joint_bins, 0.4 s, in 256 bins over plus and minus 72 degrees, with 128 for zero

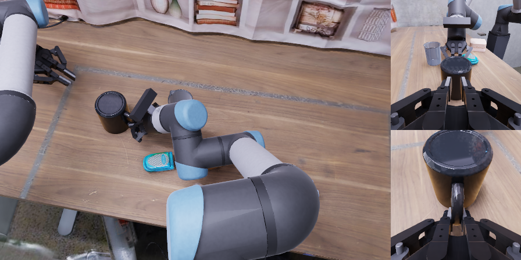R joints -160 -49 101 -171 -57 -45, 572 244 45, 19 64 -74, 96 -28 0, 11. L joints -159 -31 42 -41 -138 156, 631 443 151, -26 -90 -34, -96 28 1, 15. Camera 93 -21 1045, 44 8 -90, 17 -99 0

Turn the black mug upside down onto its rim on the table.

128 128 128 128 128 128 151 128 127 125 132 128 128 44
